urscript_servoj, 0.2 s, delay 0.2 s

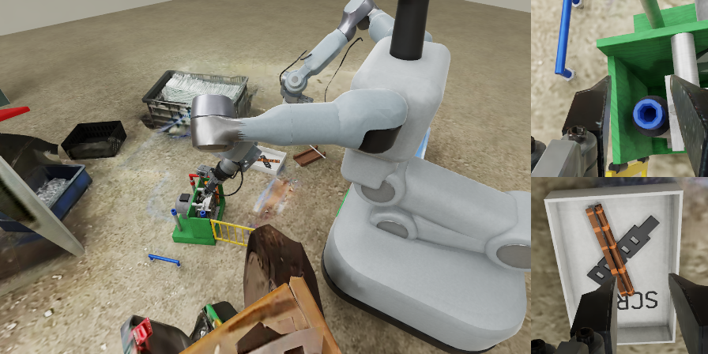R joints 31 37 -102 103 -46 26 -39, 432 -264 239, 17 2 -99, -11 99 0, 28. L joints -29 -58 107 -99 -139 -17 -65, 524 279 255, 48 41 -78, 33 -90 -27, 30. Camera -36 773 1090, 34 -62 -71, -88 -48 0
servoj([0.5455, 0.6515, -1.7745, 1.7900, -0.7946, 0.4485, -0.6755]) # right
rq_move(185) # right
servoj([-0.5082, -1.0053, 1.8708, -1.7198, -2.4268, -0.2926, -1.1269]) # left
rq_move(180) # left

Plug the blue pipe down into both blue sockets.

rq_move(186) # right
servoj([-0.5077, -0.9728, 1.9274, -1.7218, -2.3939, -0.3069, -1.0734]) # left
rq_move(181) # left
